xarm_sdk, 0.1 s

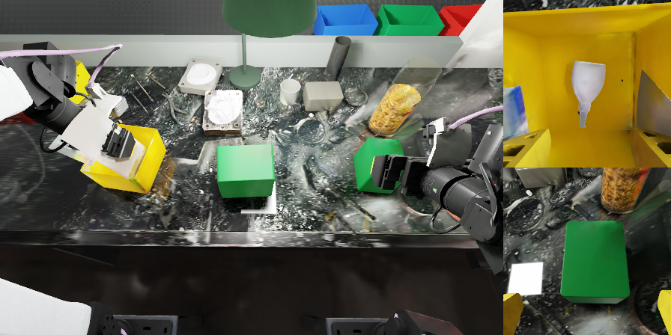R 299 -300 154, 75 -4 -66, -5 -100 0, 94. L 363 313 109, 23 -4 -97, -17 -98 0, 54. Camera 59 -1 553, 50 1 -87, 1 -100 0
right.set_servo_cartesian([298.7, -300.1, 153.6, -179.9, -49.0, -3.1])
right.set_gripper_position(850)
left.set_servo_cartesian([363.2, 313.0, 108.7, -179.8, -13.3, -10.0])
left.set_gripper_position(489)

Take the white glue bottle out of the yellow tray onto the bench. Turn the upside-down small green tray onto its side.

right.set_servo_cartesian([315.2, -303.8, 149.0, -180.1, -59.5, -3.5])
left.set_servo_cartesian([361.6, 314.7, 107.6, -180.0, -12.9, -10.0])
left.set_gripper_position(483)
